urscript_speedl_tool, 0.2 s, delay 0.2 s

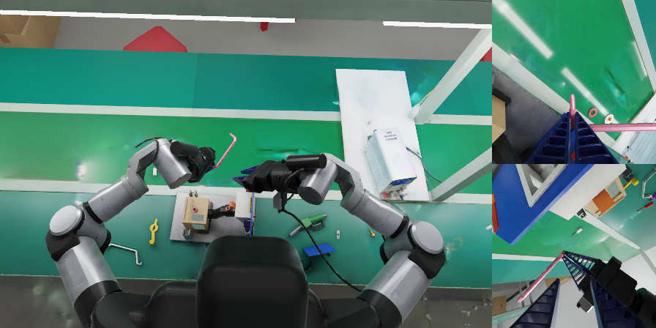R -7 962 394, -66 71 24, -62 -33 -71, 37. L -99 1044 463, 28 88 39, 57 -48 66, 7. Camera 1227, 1 91 41, 100 -1 0

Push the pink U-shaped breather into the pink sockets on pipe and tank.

speedl(in_tool([-0.020, -0.086, -0.076, 0.12, -0.32, 0.29]), a=5) # right
rq_move(166) # right
speedl(in_tool([-0.089, 0.046, -0.025, -0.08, -0.08, -0.41]), a=5) # left
rq_move(255) # left
